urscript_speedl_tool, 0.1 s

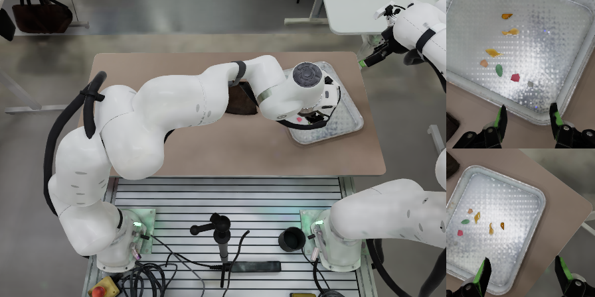R 494 738 680, -30 90 32, 74 0 67, 87. L 284 857 520, 25 94 24, 69 0 -72, 60. Camera 971, -1 91 42, 100 1 0

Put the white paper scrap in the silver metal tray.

speedl(in_tool([0.000, 0.000, 0.000, 0.00, 0.00, 0.00]), a=5) # right
rq_move(0) # right
speedl(in_tool([0.001, 0.005, 0.009, 0.00, 0.00, 0.00]), a=5) # left
rq_move(80) # left
